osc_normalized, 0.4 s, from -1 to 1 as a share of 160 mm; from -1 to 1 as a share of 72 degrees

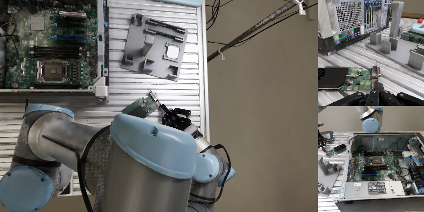R 391 203 18, -48 72 -50, 83 56 1, 2. Camera 197 149 867, 20 7 -98, 98 -3 20

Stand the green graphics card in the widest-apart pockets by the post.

[-0.003, -0.003, 0.075, -0.002, 0.000, -0.002, 1.00]
